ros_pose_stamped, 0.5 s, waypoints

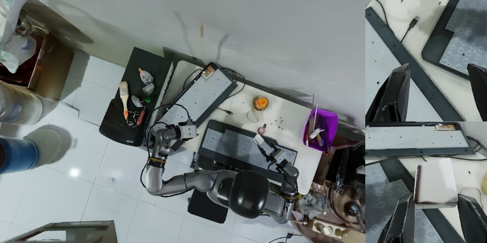R 225 -77 118, 47 85 -25, 88 -48 2, 33. L 175 234 194, 46 -63 -63, -86 -48 -15, 46. Camera 75 248 1243, 10 5 -99, 35 -94 -1
right_pose: {position: {x: 0.2252, y: -0.0771, z: 0.1185}, orientation: {x: -0.677, y: -0.411, z: -0.529, w: 0.305}}
right_gripper: {position: 0.0334}
left_pose: {position: {x: 0.1755, y: 0.2337, z: 0.1939}, orientation: {x: 0.761, y: -0.483, z: 0.404, w: 0.156}}
left_gripper: {position: 0.0455}

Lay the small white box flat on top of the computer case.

right_pose: {position: {x: 0.2067, y: 0.0128, z: 0.1356}, orientation: {x: -0.579, y: -0.526, z: -0.499, w: 0.372}}
right_gripper: {position: 0.0000}
left_pose: {position: {x: 0.1836, y: 0.1686, z: 0.1876}, orientation: {x: 0.684, y: -0.600, z: 0.367, w: 0.196}}
left_gripper: {position: 0.0464}
